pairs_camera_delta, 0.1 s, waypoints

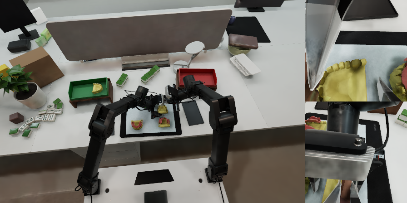R 73 -2 948, -83 30 46, -7 -88 46, 14. L 56 52 993, 80 30 51, 4 83 -55, 77. Camera 887, -2 -54 -84

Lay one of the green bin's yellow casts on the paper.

R: position x=+2 y=+11 z=+16 rotation rx=+4.9 ry=+0.7 rz=-0.1 grip=-4 | L: position x=-1 y=-8 z=-1 rotation rx=+1.4 ry=+0.1 rz=-1.2 grip=+1
